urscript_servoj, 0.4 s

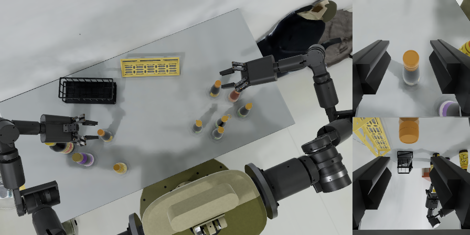R joints -89 42 107 -106 105 87 119, 406 -296 199, 26 81 -52, -95 30 -1, 42. L joints -130 -71 110 -89 -80 108 65, 415 247 200, -22 -68 -70, -95 30 0, 42. Camera 121 34 1503, 17 -7 -98, -39 -92 0
servoj([-1.5544, 0.7243, 1.8601, -1.8458, 1.8257, 1.5242, 2.0819]) # right
rq_move(116) # right
servoj([-2.2704, -1.2391, 1.9163, -1.5488, -1.3971, 1.8933, 1.1376]) # left
rq_move(116) # left

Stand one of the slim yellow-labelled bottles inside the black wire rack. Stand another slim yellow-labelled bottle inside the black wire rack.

servoj([-1.5820, 0.7519, 1.8407, -1.8221, 1.7953, 1.5001, 2.0327]) # right
rq_move(113) # right
servoj([-2.2212, -1.2467, 1.9276, -1.5609, -1.3605, 1.8612, 1.1623]) # left
rq_move(113) # left
